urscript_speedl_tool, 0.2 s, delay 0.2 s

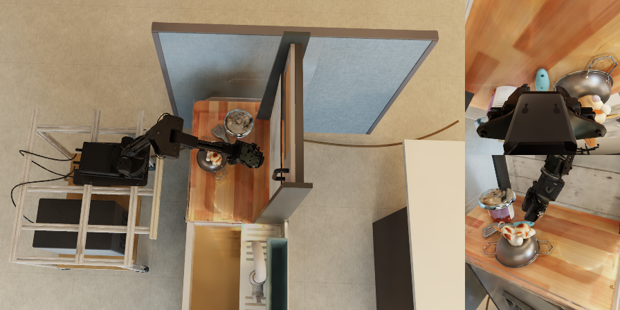R 19 1377 405, -29 88 38, -80 0 -60, 31. Camera 1420, 0 96 28, 100 0 0

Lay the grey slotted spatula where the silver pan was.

speedl(in_tool([0.000, 0.000, 0.000, 0.00, 0.00, 0.00]), a=5)
rq_move(88)
